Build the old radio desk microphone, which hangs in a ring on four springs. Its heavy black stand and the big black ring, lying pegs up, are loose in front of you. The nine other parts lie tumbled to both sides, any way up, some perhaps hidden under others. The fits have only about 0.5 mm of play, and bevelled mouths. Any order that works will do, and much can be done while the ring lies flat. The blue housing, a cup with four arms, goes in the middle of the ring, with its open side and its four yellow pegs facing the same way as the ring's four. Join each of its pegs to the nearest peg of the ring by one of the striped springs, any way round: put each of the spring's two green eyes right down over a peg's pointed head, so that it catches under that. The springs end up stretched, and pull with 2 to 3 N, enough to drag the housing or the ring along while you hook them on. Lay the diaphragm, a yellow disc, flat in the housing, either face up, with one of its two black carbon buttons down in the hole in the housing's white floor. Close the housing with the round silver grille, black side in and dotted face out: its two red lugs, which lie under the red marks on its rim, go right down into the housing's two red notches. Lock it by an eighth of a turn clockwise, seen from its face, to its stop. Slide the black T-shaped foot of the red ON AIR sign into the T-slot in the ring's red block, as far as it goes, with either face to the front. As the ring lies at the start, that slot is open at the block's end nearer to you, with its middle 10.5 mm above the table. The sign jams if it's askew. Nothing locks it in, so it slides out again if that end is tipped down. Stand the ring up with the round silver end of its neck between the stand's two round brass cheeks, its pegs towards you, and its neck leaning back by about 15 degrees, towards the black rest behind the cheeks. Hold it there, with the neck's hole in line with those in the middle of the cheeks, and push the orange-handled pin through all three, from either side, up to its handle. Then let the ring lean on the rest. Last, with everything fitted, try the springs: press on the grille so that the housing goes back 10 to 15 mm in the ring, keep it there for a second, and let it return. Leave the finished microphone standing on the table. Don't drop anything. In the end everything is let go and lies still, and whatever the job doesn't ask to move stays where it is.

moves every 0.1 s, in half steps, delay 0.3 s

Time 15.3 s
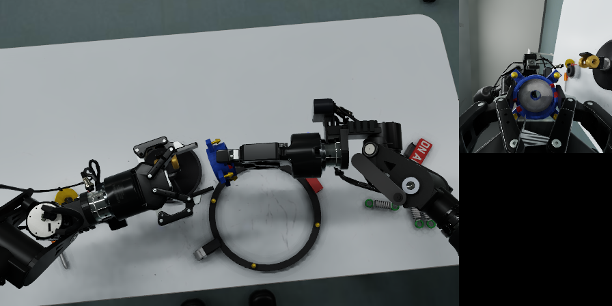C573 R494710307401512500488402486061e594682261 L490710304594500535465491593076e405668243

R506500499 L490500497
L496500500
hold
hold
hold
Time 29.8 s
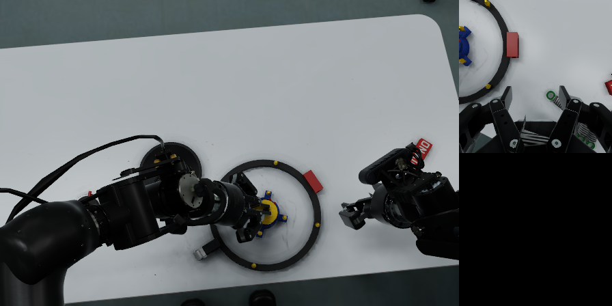C573 R562749298481594528415499447071e594630268 L517751292560580506488502599011e441655264

L500510498
L500510498e490522497
L500506498498500500514e490518497
L498504498498498500505
hold
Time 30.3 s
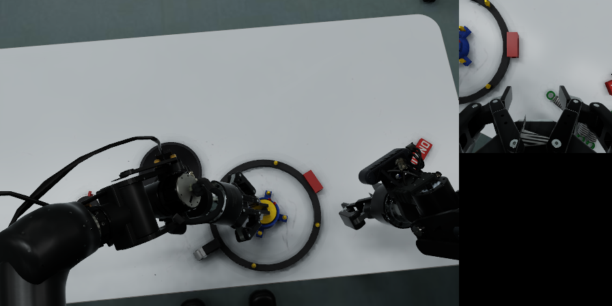C573 R562749298481594528415499447071e594630268 L517753293560580506489502599011e441657264

hold
hold
hold
hold
L500504500
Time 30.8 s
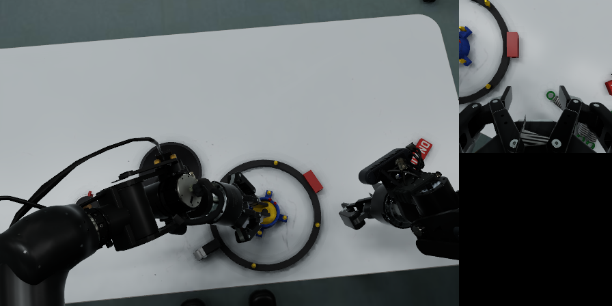C573 R562749298481594528415499447071e594630268 L517754292560580506488502599017e440659264

L500508500
L500510500
L502510500
L502508500
L502504498e494514497
Le492512497
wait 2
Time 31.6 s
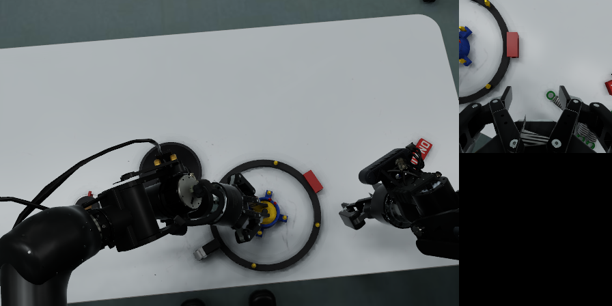C573 R562749298481594528415499447071e594630268 L517756292560580506488502599017e441661264

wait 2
R506504501498492498500 L500500500500500500505
R510506499498484496500
R518510500497474494493 L498486502
R522514498495466491493 L494474501
R526516501497464492490 L484454496500496498500
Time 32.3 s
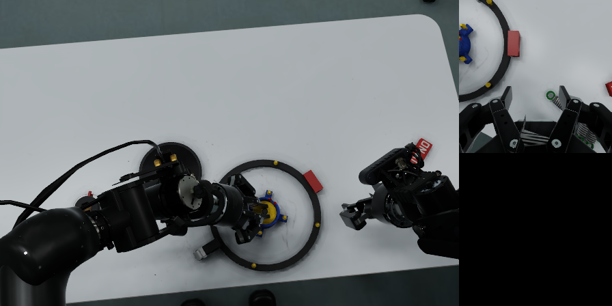C573 R563750298481594527418500442071e593631268 L517756292560580506488502599020e439661263

R524516499495464491493 L475438491502494496500e439466489
R516510502497480494500 L478456496e453480489
R516508504499478494494 L463474488505486492500
R520512498497468494494 L451476473508478485500
R514510501498480496500 L463484474501484488500
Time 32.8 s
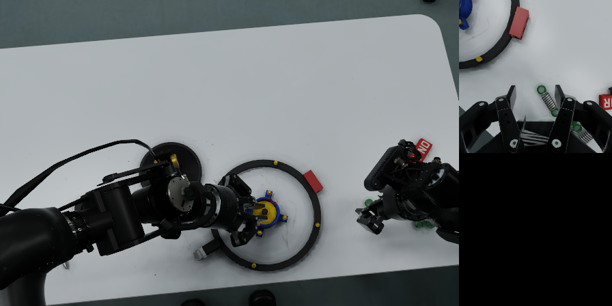C573 R568753298480596517438501422059e591632270 L514746291561579507485502599021e431657261

R514510501497478494494 L464500480503482488511
R518512498495466491494 L460508478508476485511
R524516503497462492491 L450520462504472482514
R524516501497464492494 L449520464504472480509
R520514500497472494492 L455530467503478486508
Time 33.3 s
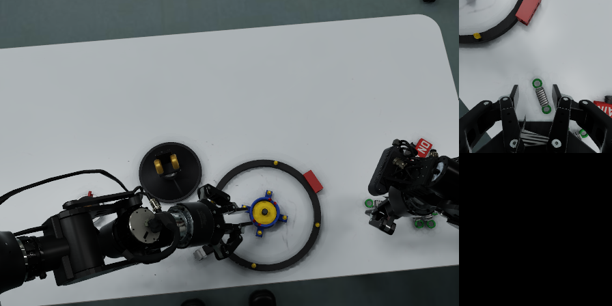C573 R573756297482598509461501408050e588634272 L505743286568569524468498595030e416658254

R512510501498478496495 L465534474501484492500
R510506501498484496500 L476530479501488492500
R506504501498490498500 L481522486501492494500
L483520488498494498500
L487518493
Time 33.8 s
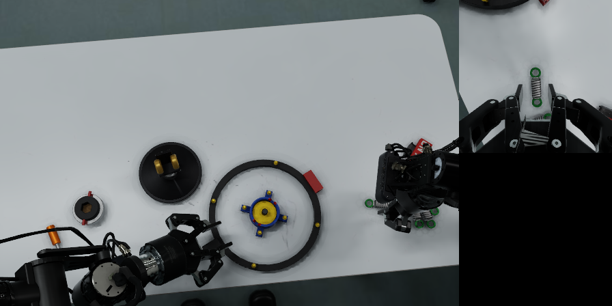C573 R577759297486599502484500401040e585636274 L495749279571559539452499588042e407666245

L488516495500496498500
L490514495
L489516493500496500500
L488514495
L490514495500498498500
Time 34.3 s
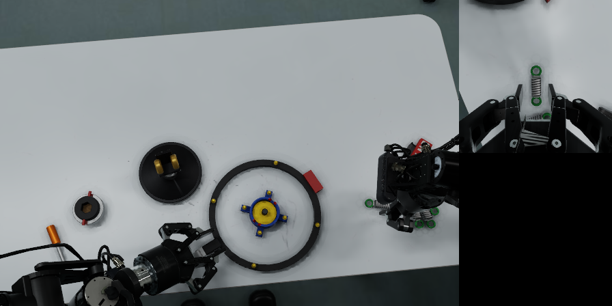C573 R578759297486599502486500401040e585637274 L493752278571557541449500586042e405669243

L494508497
L496506498
hold
hold
L500506498
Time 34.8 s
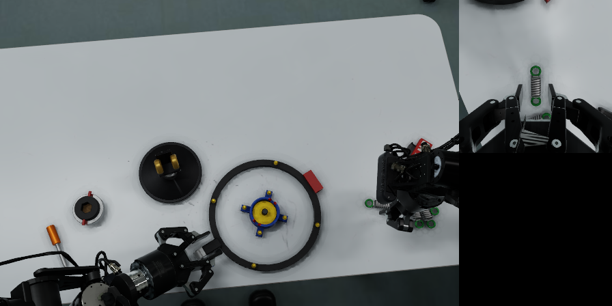C573 R578759297486599502486500401040e585637274 L492755277571556543448500585042e405671241

L500510498
L500516498
L500518500
L500518498
L500514498
L500514496
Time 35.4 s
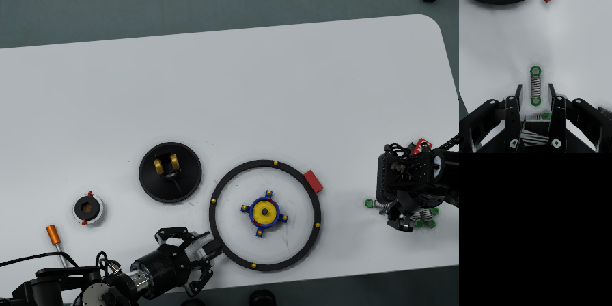C573 R578759297486599502486500401040e585637274 L491757277570556543448500585042e406673241

L500516498
L500516498
L502510498500500500460
L502504498500500500460
L500502498500500500472
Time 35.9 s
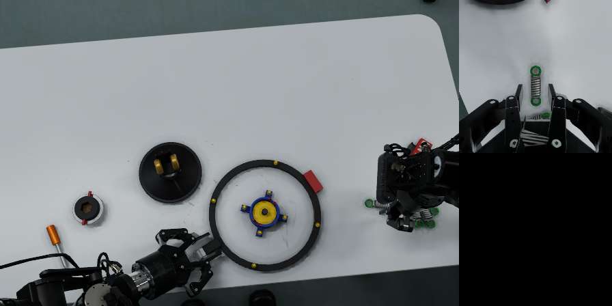C573 R578759297486599502486500401040e585637274 L491761277570556543448500585042e407675241

L500500500500500500481
L500500500500500500481
L500500500500500502481
hold
hold
hold
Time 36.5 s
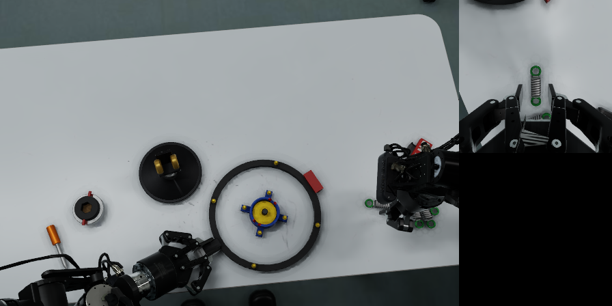C573 R578759297486599502486500401040e585637274 L491761277570557543448500585020e407676241

hold
R498508500
R498514500
R498518500
R498516502
R498516502
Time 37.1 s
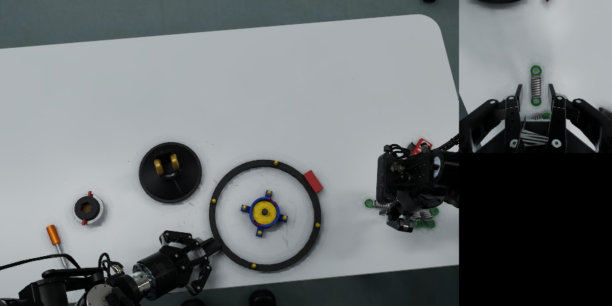C573 R578760297486599502486500401040e584638274 L491761277570557543448500585020e407675241

R496512502
R496506502
R496502502
R498504502
R498508502
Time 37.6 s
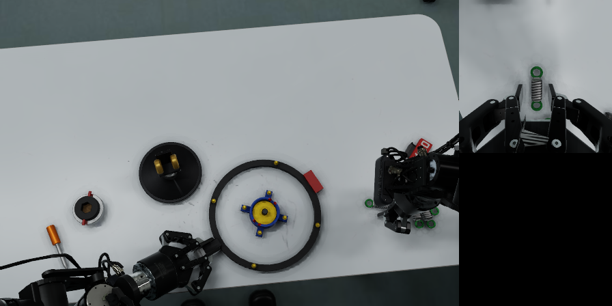C573 R578764297486599501486499401040e584641275 L491761277570557543448500585020e407675242

R498508502
R496506502
R496504502
R496504502
R496504502
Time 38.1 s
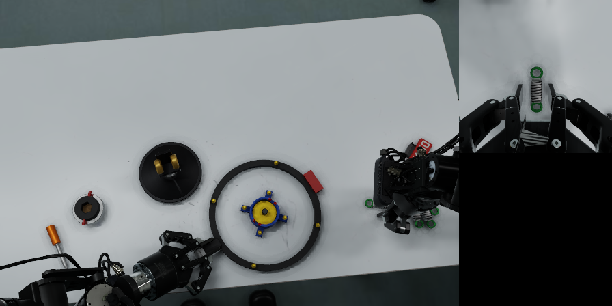C573 R578765297486599501486499401040e584642275 L491761277570557543448500585020e407675242

R496504502
R496504502
R496504502
R496504502
R496504502
R496504502
R496504502
R496504502
R496504502
R496504502
R496500502
R496498502
R496498502502500500460
R496498502500500500460
R498500500500500500473
R500500500500500500485
R500500500500500500485
R500500500500500500485
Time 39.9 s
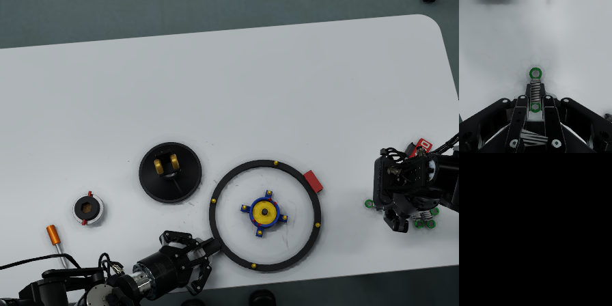C573 R578764297486599502486500401016e584641275 L491761277570557543448500585020e407675242

hold
hold
R500498502
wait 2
R498486502
R496472504
R500458504
R502450502502502500490
R502466502
R502488502
